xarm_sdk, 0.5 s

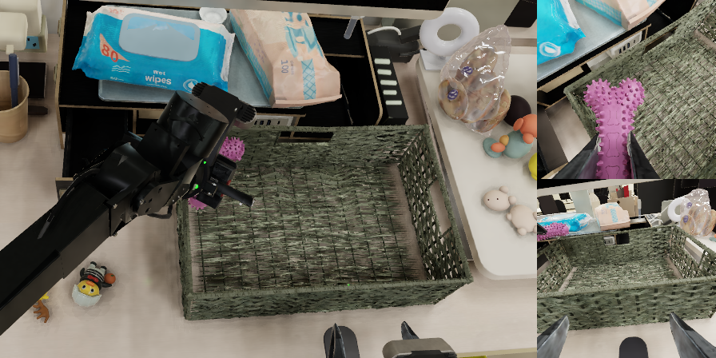R 246 -299 134, 99 2 -15, 0 -100 -10, 89. L 466 -114 170, 56 -41 -72, -58 -82 2, 24. Camera 2 1 898, 51 -22 -83, -13 -98 18
right.set_servo_cartesian([245.8, -299.3, 133.6, -146.0, -79.7, -33.5])
right.set_gripper_position(850)
left.set_servo_cartesian([466.2, -114.4, 170.4, 178.6, -44.0, -34.2])
left.set_gripper_position(227)

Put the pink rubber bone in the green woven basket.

right.set_servo_cartesian([245.8, -299.3, 133.8, -145.9, -79.8, -33.7])
left.set_servo_cartesian([451.5, -175.2, 151.9, 179.5, -47.4, -47.5])
left.set_gripper_position(0)
